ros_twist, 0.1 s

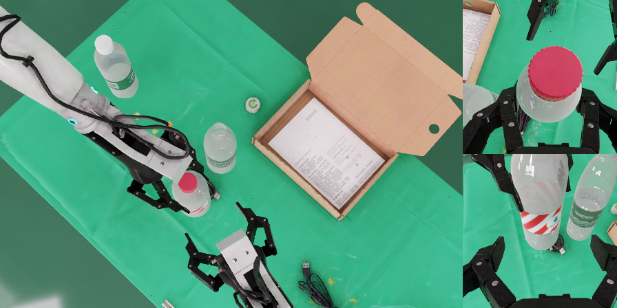R 394 96 178, 26 80 -53, 95 -32 -1, 98. L 406 146 200, 10 -63 -77, -99 -17 1, 60. Camera 311 -18 1181, 19 16 -97, 64 -77 0

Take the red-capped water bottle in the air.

right_twist: {linear: {x: 0.000, y: 0.000, z: 0.000}, angular: {x: 0.00, y: 0.00, z: 0.00}}
right_gripper: {position: 0.097}
left_twist: {linear: {x: 0.005, y: 0.001, z: 0.002}, angular: {x: -0.01, y: -0.02, z: 0.03}}
left_gripper: {position: 0.019}
